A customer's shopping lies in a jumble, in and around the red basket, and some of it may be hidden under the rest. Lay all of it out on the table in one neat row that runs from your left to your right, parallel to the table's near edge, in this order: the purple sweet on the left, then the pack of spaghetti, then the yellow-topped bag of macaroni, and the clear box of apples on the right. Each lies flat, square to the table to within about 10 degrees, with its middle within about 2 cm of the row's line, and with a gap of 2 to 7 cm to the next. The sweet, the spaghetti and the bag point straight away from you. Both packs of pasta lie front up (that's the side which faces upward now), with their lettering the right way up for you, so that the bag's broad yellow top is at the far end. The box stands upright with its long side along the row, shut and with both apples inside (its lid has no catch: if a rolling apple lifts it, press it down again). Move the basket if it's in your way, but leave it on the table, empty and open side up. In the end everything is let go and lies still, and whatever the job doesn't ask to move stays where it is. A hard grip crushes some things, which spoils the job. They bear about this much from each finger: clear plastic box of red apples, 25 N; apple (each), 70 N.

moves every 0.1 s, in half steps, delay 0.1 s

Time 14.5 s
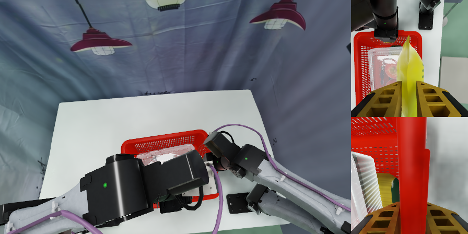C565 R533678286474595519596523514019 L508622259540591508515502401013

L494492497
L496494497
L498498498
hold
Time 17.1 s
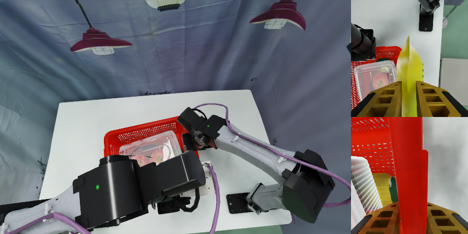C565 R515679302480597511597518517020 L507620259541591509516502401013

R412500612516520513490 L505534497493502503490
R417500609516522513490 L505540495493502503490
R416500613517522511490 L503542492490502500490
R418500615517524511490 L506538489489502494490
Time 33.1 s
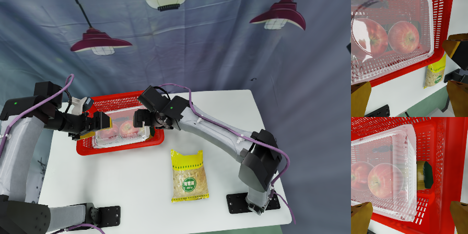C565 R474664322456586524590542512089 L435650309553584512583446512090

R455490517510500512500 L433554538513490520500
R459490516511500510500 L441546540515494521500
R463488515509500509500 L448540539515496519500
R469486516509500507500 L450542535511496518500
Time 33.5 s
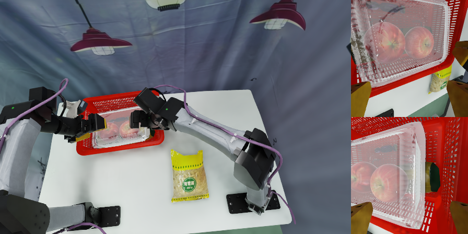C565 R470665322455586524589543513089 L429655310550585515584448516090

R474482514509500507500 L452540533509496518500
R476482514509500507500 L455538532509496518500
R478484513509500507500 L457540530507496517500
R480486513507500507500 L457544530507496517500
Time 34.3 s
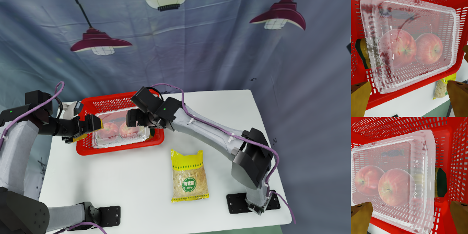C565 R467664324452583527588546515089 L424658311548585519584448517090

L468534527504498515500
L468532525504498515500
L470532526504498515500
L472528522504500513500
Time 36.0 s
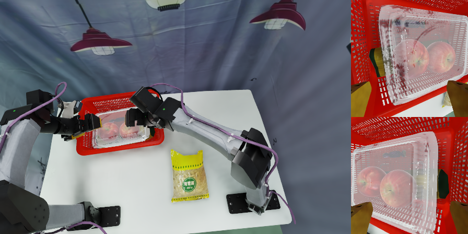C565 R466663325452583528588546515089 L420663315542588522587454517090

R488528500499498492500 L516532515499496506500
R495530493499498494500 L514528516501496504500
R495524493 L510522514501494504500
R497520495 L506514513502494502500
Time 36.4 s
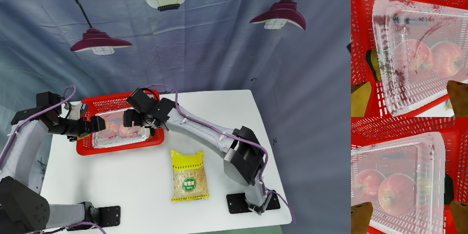C565 R463667326453584528588544516089 L422668315541589520588456516090

R494522497498500500500 L508516511
R492526497 L507516509500496498500
R493528495498500502500 L505516509
R491530495497500506500 L507514507501494494500
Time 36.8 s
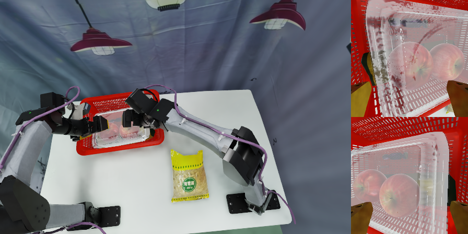C565 R462667326452583529588545516089 L424670316541589521588456516090

R491528493495500507500 L511516508500494490500
R491518493497500508500 L509512505499494492500
R491508495497498508500 L507508505499496494500
R495506493 L505506505499496496500
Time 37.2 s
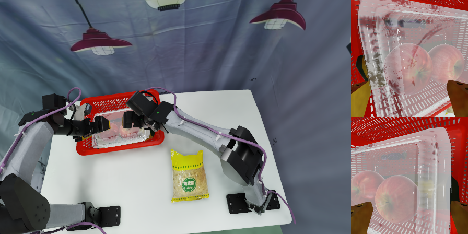C565 R462670326451582529587546515089 L425672316544587522587453515090

R497506493 L504504503498496498500
R497506491 L504504503
R499506492 L504504503496496497500
R497504491
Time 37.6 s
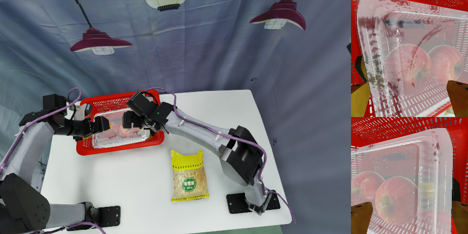C565 R461671326451582530587547516089 L425672317544587523586452515090

R499502492
R501500494
R501500494
R503500496
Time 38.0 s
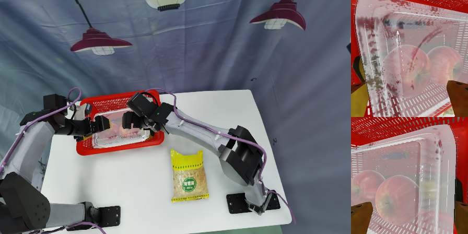C565 R461671325450582529586548516089 L426672317545586522586451517090

R503500496
R503498496
R503498496
R503500496
R503498496
hold
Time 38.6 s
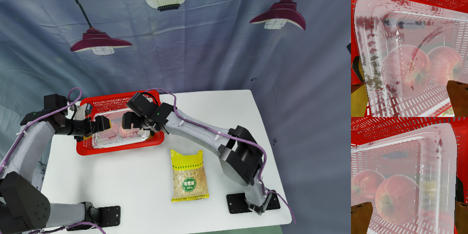C565 R461671325449581528586548516089 L426672317545586522586451517090

hold
hold
R504498499500500498495 L498498502502500502495
R504498501500500498495 L498498502502500502495
R502498500500502498494 L498498502502500500494
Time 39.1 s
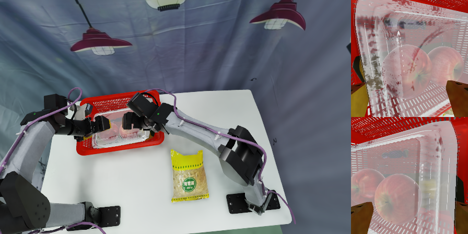C565 R461672325449582528586548516088 L426673317545587522586452517089

R500494502502502500494 L502496502502500498494
R499492504502502500494 L502494502502500498494
R499494504502500500494 L506494501503500496494
R499494504502500498494 L504494501503500496495
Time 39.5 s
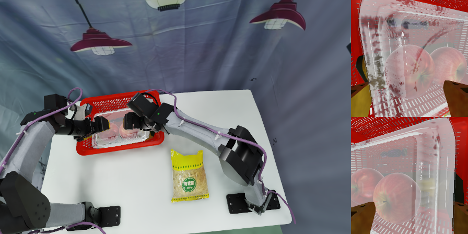C565 R461672325449582526586549514082 L425673317543588522586453518081

R500494502504500499495 L504494501502502498494
R498494502504498499507 L506496499502502498507
R498494502 L506496499
R498494502 L506496499
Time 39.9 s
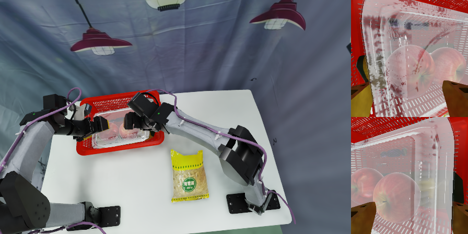C565 R461672325449582526586549513080 L425673317543587522586453519079

R494492501504498503500 L508494499503502494500
R492490501503498505500 L512492500503502492500
R490480502503498507500 L512482502503502490500
R490470502503498509500 L514472502504502488500
R491456505502498512500 L511458506504502486500
R493446507502498514500 L509446509507502483500
R494434511501500520500 L505434509507502479500
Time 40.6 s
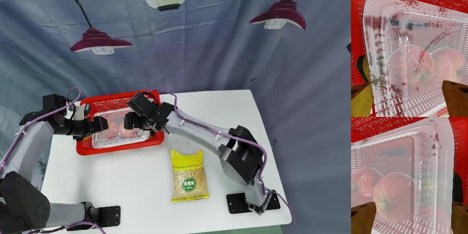C565 R462671324450582526586549513080 L424672317544587522586452519078

R498426516500500526500 L504428511508502473507
R498422516497500532500 L504428511509504469500
R496420514497498536500 L504430511509504467500
R493432509497498532507 L507452505506506475507
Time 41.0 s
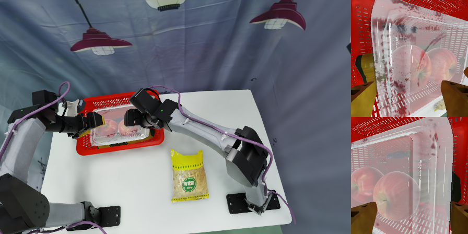C565 R463666325446580526584552513078 L423664319550583525581445519075

R489446506500498528500 L510468502505506481500
R483460506500498524500 L509484497502506488500
R485474508499500520507 L503494496499504494507
R489488508498502516500 L498496498
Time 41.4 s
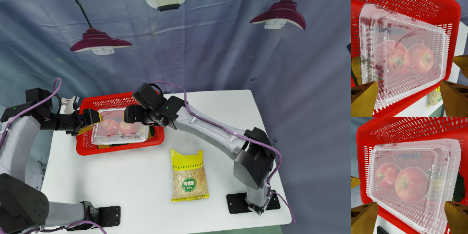C565 R463659325440576525580558515075 L425659319557577527577438516072

R491494509496502514500 L496496497
R495492509498502512507 L494498499498500498507
R497490510499502508500 L496502499
R498490510501502506500
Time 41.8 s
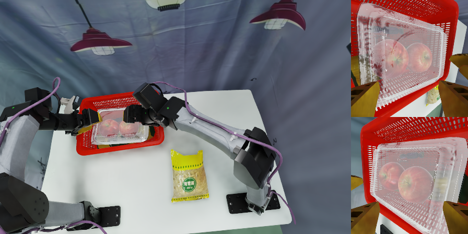C565 R462659325437574524578561514071 L425659319559577526576437515069

R499492506501502504507 L498502500500500500507
R500494502
hold
R502502500500500498507 L500500500500500500507
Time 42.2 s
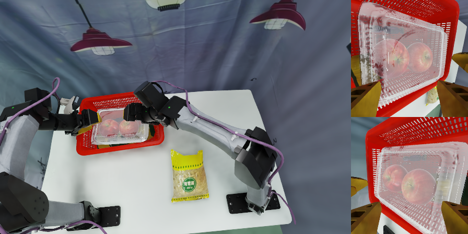C565 R461658326435572525576564514068 L424659319559577526576437515065

R502504498
R502504498
R502504498498500498507 L500500500500500500507
R502504500
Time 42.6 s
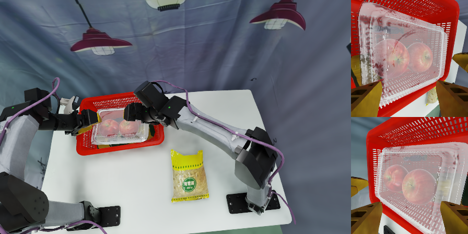C565 R461658326435572525576564514065 L424659319559577526576437515062

R502504500
R502504500498500498507 L500500500500500500507
R502504500
hold
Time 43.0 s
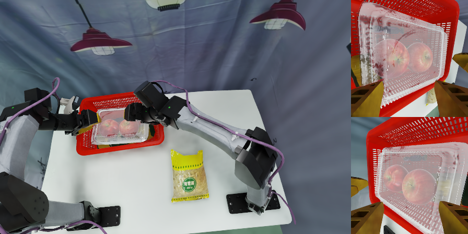C565 R461658326435572525576564514061 L424659319559577526576437515059

R502504498498500498507 L500500500500500500507
R502504498
hold
R500502500500500498507 L500500500500500500507
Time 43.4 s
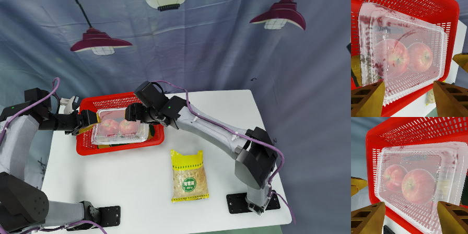C565 R461658326435572525576563513058 L424659319559577526576437515055

hold
hold
R498500502500500500507 L500500500500500500507
hold
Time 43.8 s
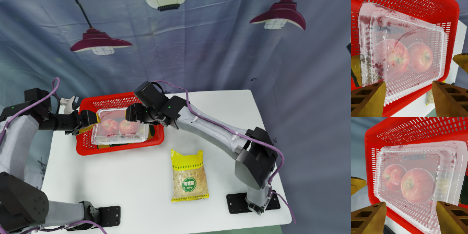C565 R462658326436573525576563513055 L424659319559577526576437515052

hold
R498504500500500500507 L500500500500500500507
R500504500
R500504500
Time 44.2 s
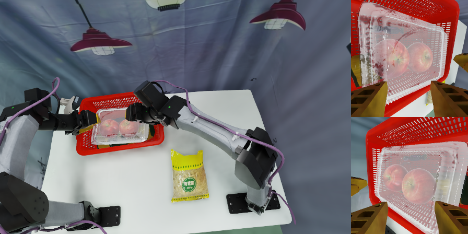C565 R461657326436572525576563513051 L424659319559577526576437515048

R500504500500500500507 L500500500500500500507
R500504500
R500504500
R500504500500500500507 L500500500500500500507
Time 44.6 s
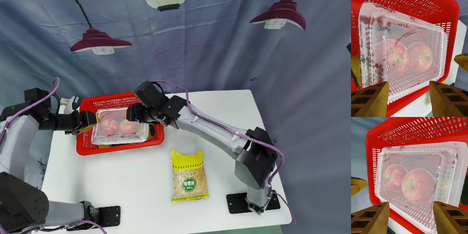C565 R461657326436572525576563513048 L424659319559577526576437515045

R500504500
hold
R500504500500500500507 L500500500500500500507
hold
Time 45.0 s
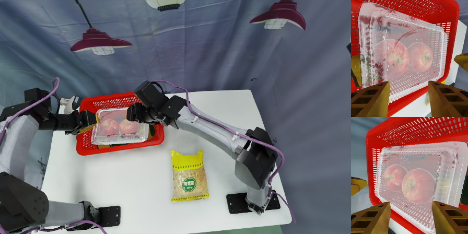C565 R461657326436572525576563513045 L424659319559577526576437515042

R500504500
R500504500500500500507 L500500500500500500507
hold
hold
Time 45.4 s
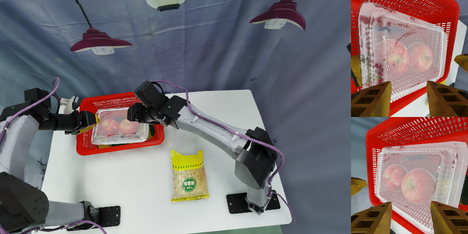C565 R462657326436572525576563513041 L424659319559577526576437515038

R498502502500500500507 L500500500500500500507
hold
hold
R498498502500500500507 L500500500500500500507
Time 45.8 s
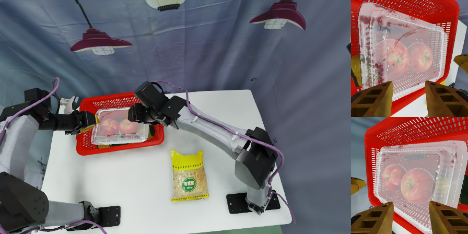C565 R462658326436573525577563513038 L424659319559577526576437515035

hold
hold
R498498502500500500507 L500500500500500500507
hold
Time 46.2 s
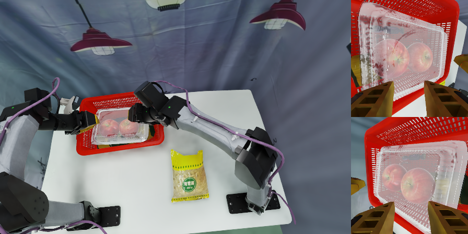C565 R462658326436573525577563513035 L424659319559577526576437515032

hold
R498498502500500500507 L500500500500500500507
hold
hold
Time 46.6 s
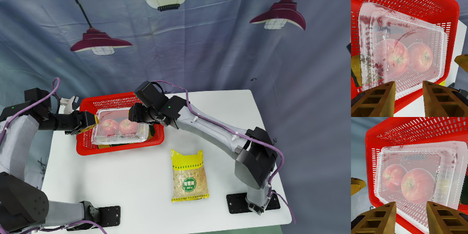C565 R461658326436572525576563513031 L424659319559577526576437515028

R500502500500500500507 L500500500500500500507
hold
hold
R502504498500500500507 L500500500500500500507
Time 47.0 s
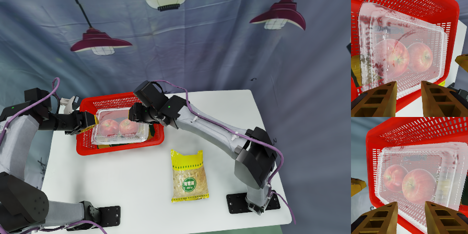C565 R461657326436572525576563513028 L424659319559577526576437515025

R502502498
R502504498
R502502500500500500507 L500500500500500500507
R502502498
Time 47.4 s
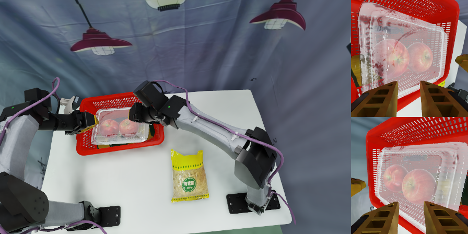C565 R461657326436572525576563513025 L424659319559577526576437515022

R500504498
R502502498500500500507 L500500500500500500507
R500502500
hold
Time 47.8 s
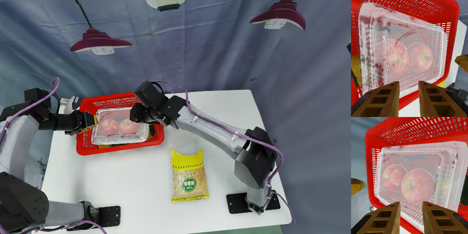C565 R461658326436573525576563513021 L424659319559577526576437515018

R500498500500500500507 L500500500500500500507
hold
hold
R500498500500500500507 L500500500500500500507
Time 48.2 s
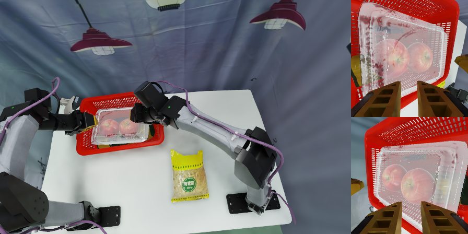C565 R461658326436573525576563513018 L424659319559577526576437515015

hold
hold
R500498500500500500507 L500500500500500500507
hold
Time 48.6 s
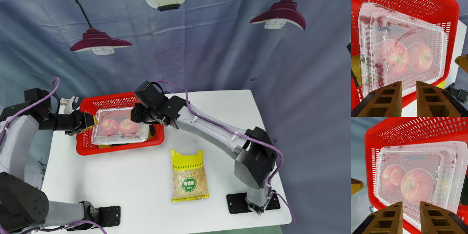C565 R461658326436573525576563513015 L424659319559577526576437515012

hold
R500498500500500500507 L500500500500500500507
hold
hold
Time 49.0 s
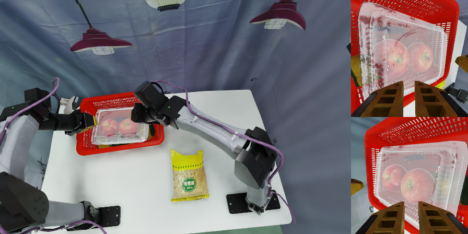C565 R461658326436573525576563513011 L424659319559577526576437515008

R500498500500500500507 L500500500500500500507
hold
hold
R500498500500500500507 L500500500500500500507
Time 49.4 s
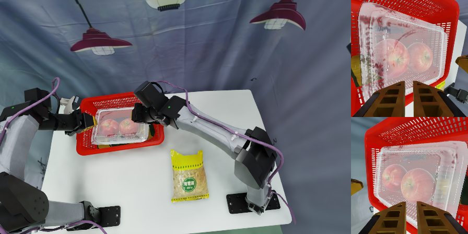C565 R461658326436573525576563513008 L424659319559577526576437515005

hold
hold
R500498500500500500507 L500500500500500500507
hold
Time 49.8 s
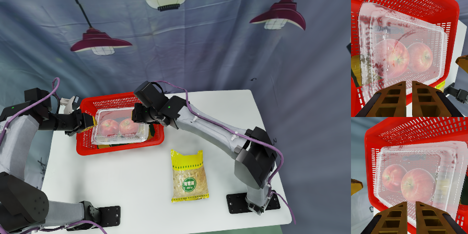C565 R461658326436573525576563513005 L424659319559577526576437515002

hold
R500498500500500500507 L500500500500500500507
hold
hold
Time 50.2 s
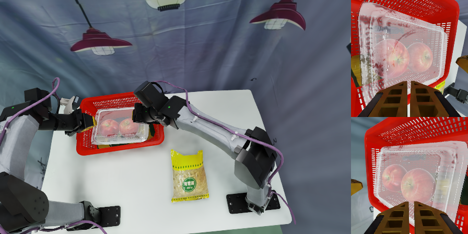C565 R461658326436573525576563513001 L424659319559577526576437515000

R500498500500500500507
hold
hold
hold
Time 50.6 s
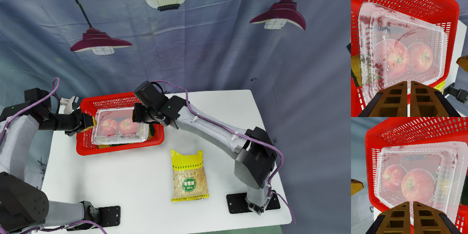C565 R461658326436572525576563513000 L424659319559577526576437515000

hold
hold
R504506499503504494540 L496504501501502506540
R508508499506508489540 L493506503500502512540
R514514498509514481540 L487512506503504521540
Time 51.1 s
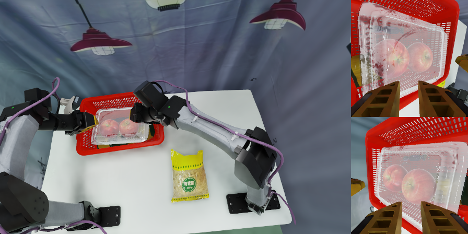C565 R461658327436573525576563513028 L424659319559577526576437515028

R520516499512518475531 L481516507504506527531
R515514496511514479521 L482514509504506525521
R517514494512516477530 L482514511506506527529
R520516499512518477524 L481514515508508529523
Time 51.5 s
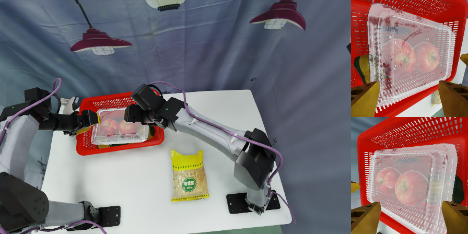C565 R463659326443576531582556512075 L423660319554581525580442514075

R520516501512518477512 L481512515508506528512
R518516499512516477500 L481512515508506528500
R518518499510516477500 L481510517510506528500
R516518498507514481500 L483506518511504524500
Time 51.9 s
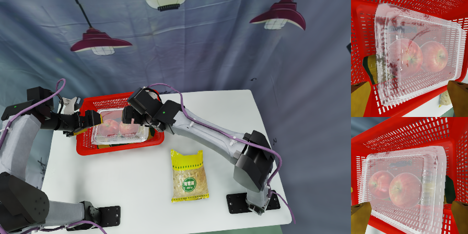C565 R465659326451578538586549510092 L421662318547585523585449512092

R514520500504510484500 L487504516509504518500
R512524500502508488500 L490502515508502513500
R510524500502506490500 L492500513508502511500
R506522499502504490500 L492500513508502511500
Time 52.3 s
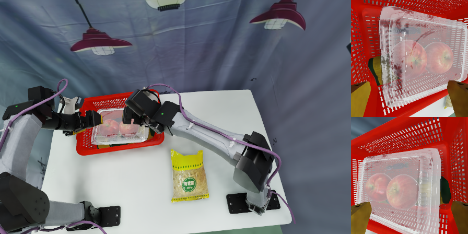C565 R466659326455579542588546508092 L420663319544587523588453511092

R507524497502504490500 L494500513508502511500
R505522497499502492500 L494498511507502509500
R505516495 L497498508505500507500
R505510497 L497498504
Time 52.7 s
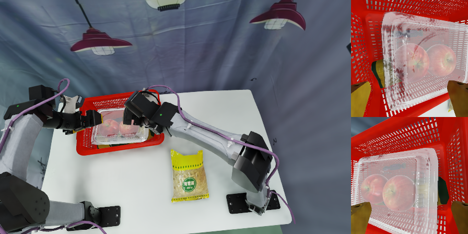C565 R466661326458580543590544507092 L420664320541588524589456509092

R504504499
R502504498 L500496498
R502504498 L503496496
R500504498 L503496496
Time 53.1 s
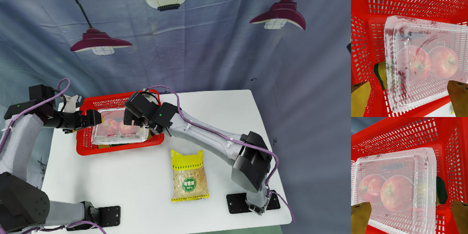C565 R466661326459580543590543507092 L419664321539588525590457508092

L503496496
L503496496
L501498496
L501500496
L501502496
L501504496
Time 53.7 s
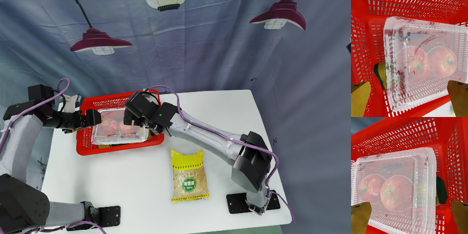C565 R467661326459580543590543507092 L419663321539588526590458508092

L501502496
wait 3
R494510497 L506512499
R487520494 L512522500
R483528495 L516530502
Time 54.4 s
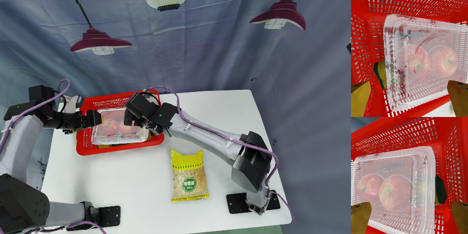C565 R467662326459581542591542506092 L420664320540588525590457509092

R478528499 L517528509
R475522506505502505500 L514524514
R474512510507502509500 L512520516506500501500
R478516511505502507500 L508520513
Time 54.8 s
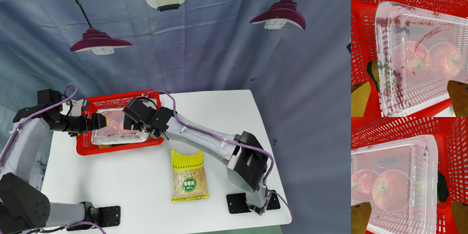C565 R465667324461582541591540507092 L422668319540588524590457509092

R482518511503504509500 L506520511503500496500
R482514511502504512500 L506520511503500492500
R486510512502504512500 L506518511503500492500
R484508510502502514500 L509520509502500488500
